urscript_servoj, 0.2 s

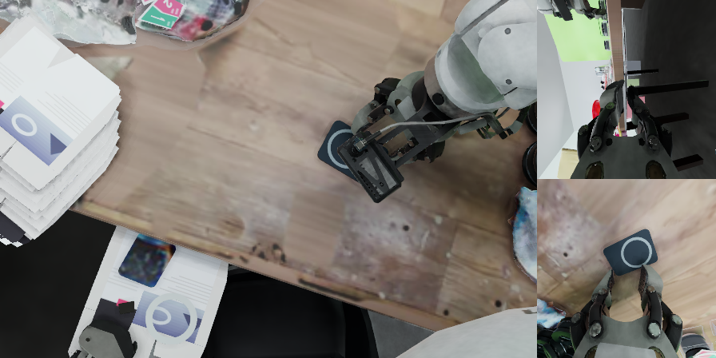R joints -1 -72 -41 -83 -49 -36 16, 311 -49 12, -20 25 -95, 81 58 -1, 43. L joints 116 -94 -126 -56 161 57 84, 96 254 -16, 81 -56 -18, -17 6 -98, 1. Camera 151 208 834, 14 -15 -98, -2 -99 15
servoj([-0.0241, -1.2503, -0.7227, -1.4534, -0.8497, -0.6348, 0.2790]) # right
rq_move(163) # right
servoj([2.0202, -1.6357, -2.1968, -0.9734, 2.8101, 0.9925, 1.4720]) # left
rq_move(252) # left

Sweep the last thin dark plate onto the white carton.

servoj([-0.0408, -1.2872, -0.7085, -1.4731, -0.8075, -0.6063, 0.3320]) # right
rq_move(161) # right
rq_move(255) # left
